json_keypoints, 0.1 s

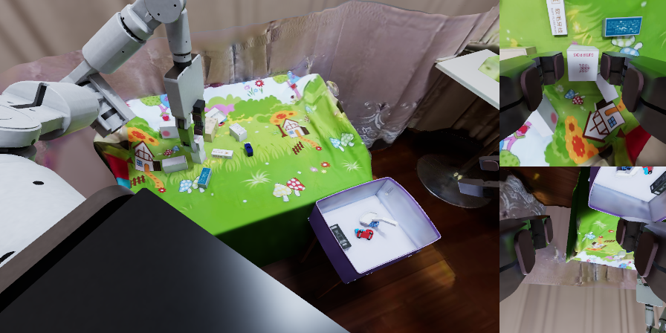R 695 -249 195, 24 69 -68, -95 33 -1, 101. L 418 521 98, -8 0 -100, -94 -33 8, 65. Base. Head 34 53. Camera 51 36 710, 50 35 -79, 57 -82 0
{"right": {"points": [665.5, -331.4, 277.3, 752.0, -268.5, 195.9, 637.6, -229.0, 194.8]}, "left": {"points": [428.2, 520.5, 217.5, 378.1, 506.8, 101.3, 458.3, 534.9, 94.6]}, "base": [0.0, 0.0, 0.000], "head": [0.601, 0.920]}

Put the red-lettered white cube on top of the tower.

{"right": {"points": [665.4, -331.3, 277.3, 751.7, -268.4, 195.9, 637.7, -229.0, 194.8]}, "left": {"points": [428.1, 520.4, 217.3, 378.7, 506.9, 101.0, 457.5, 534.4, 94.5]}, "head": [0.600, 0.918]}
